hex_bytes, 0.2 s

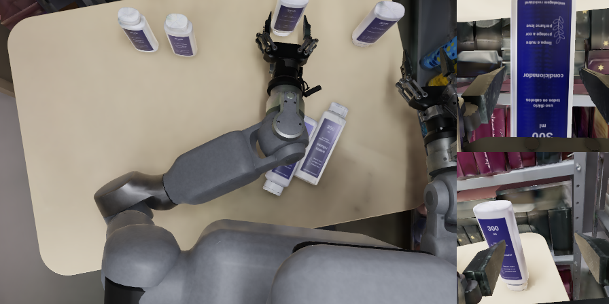R 393 866 263, -7 23 97, 100 4 6, 73. L 132 938 364, 9 35 93, -100 -1 10, 73. Camera 1045, 0 100 7, 100 0 0

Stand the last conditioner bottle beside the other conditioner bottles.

8008008008008008002BE8347F76B589682C80D2BE
